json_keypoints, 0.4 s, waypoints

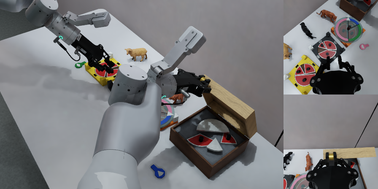R 650 -163 217, 92 3 -40, 4 -100 0, 12. L 531 122 131, 52 -48 -71, -68 -74 1, 22. Camera 203 -529 717, 41 58 -70, 82 -57 0
{"right": {"points": [539.8, -167.5, 264.9, 649.2, -147.5, 216.9, 650.3, -179.5, 216.8]}, "left": {"points": [469.2, 180.2, 216.4, 516.9, 106.9, 131.6, 545.4, 137.9, 131.3]}}

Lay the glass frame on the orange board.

{"right": {"points": [586.0, -166.9, 277.9, 695.7, -153.0, 230.2, 696.4, -173.0, 230.1]}, "left": {"points": [468.7, 180.2, 216.4, 516.5, 107.0, 131.6, 545.0, 138.0, 131.3]}}
